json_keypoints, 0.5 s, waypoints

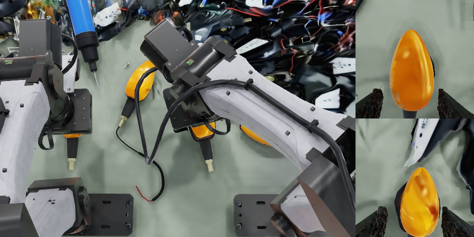R 170 -23 47, 1 2 -100, 28 -96 -1, 53. L 153 196 41, -2 0 -100, 5 -100 0, 53. Camera -10 2 882, 20 1 -98, 0 -100 -1
{"right": {"points": [169.3, -24.8, 166.9, 160.0, 12.1, 47.4, 180.4, -58.2, 46.5]}, "left": {"points": [156.4, 196.6, 161.3, 155.2, 159.7, 41.4, 151.5, 232.7, 41.2]}}

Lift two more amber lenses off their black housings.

{"right": {"points": [164.3, -31.1, 158.7, 153.0, 3.8, 38.7, 173.4, -66.8, 38.7]}, "left": {"points": [163.0, 195.2, 157.7, 164.6, 158.6, 37.6, 159.4, 232.6, 37.9]}}
